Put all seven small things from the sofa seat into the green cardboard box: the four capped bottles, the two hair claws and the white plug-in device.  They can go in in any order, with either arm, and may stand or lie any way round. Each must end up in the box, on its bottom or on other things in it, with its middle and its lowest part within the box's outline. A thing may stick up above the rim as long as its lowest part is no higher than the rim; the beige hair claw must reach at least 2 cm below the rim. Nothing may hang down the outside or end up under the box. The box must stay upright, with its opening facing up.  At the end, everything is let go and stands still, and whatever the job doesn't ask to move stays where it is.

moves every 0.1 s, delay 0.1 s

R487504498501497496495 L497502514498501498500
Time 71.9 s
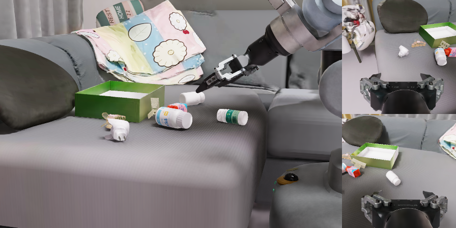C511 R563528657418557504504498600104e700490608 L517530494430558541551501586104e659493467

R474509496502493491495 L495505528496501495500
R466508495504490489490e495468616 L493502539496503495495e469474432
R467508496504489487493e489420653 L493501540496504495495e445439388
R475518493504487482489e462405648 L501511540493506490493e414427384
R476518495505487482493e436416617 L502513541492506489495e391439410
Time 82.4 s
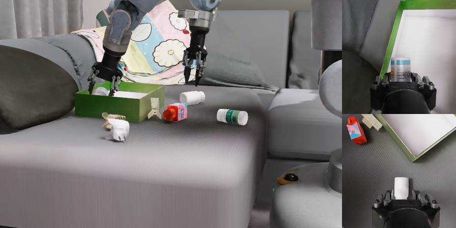C511 R518549652486599490439500579057e581402667 L444556608467588534594535500052e516440524

R505515503500500500506
R499523499
R498518498
R496515499
R494515499 Le499506494
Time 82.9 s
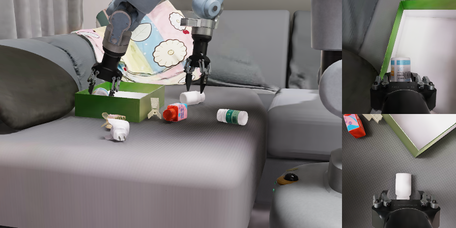C511 R520556653487599489439500579069e579406668 L444557609468588534594534501052e515441523

R497516498 Le499507494
R497513499
R496511499
R497507500
R497505500
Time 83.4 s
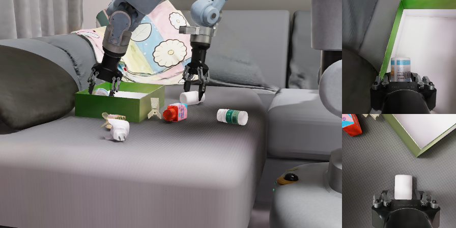C511 R519562652487599489439500579069e576410667 L444557608468588534594534501052e515442522

R497504500
R498503500500500500460
R498501500500500500460
R498501500500500501460
R499501500500500501460
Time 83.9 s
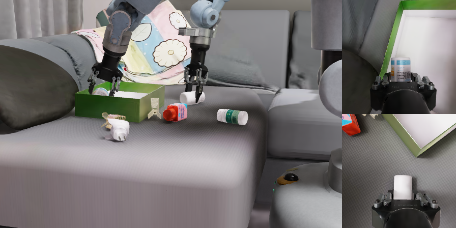C511 R519564652487599490439500579044e576411667 L444557609468588534594534501052e515443521

R499501500500500500460
R500501499500500500460
R500499499
R500497500
R500494500 Le499505496
R500492500 Le499506495
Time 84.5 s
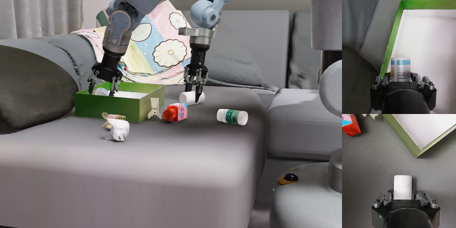C511 R518563652486599490438500579044e576411667 L443557608468588534594534500052e515443521

R500493501
R500496501
R500498501
hold
hold
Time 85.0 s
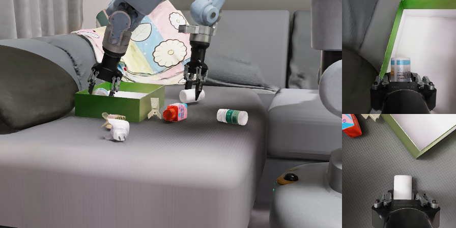C511 R518561652486598490438500579044e576410667 L444557608468588534594534501052e515444520

hold
hold
hold
hold
R500485500 L500500500500500500514
R500471500 L500500500500500500511
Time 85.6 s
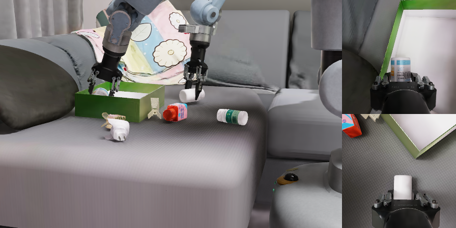C511 R519560652487599490439500579044e577409667 L444557608468588534594534501052e515444520

R494463499 L500500500500500500509
R492464498500499502490
R484469496500498503490 L504489495
R478474495500498503490 L509477491
R470480492501498503490 L512470488500499498500
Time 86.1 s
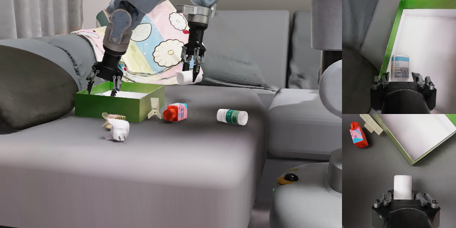C511 R515544651485598489438499578044e582399666 L444554606467588533594534501061e514442518

R465484493501498504490 L516470487500499497500
R463490491500498504490 L515475480499498496500e498478473
R464495492500499503490 L515479475499498496500
R463497491501498504490 L514485473499497496506
R463498492501498504490 L514489471499497496506
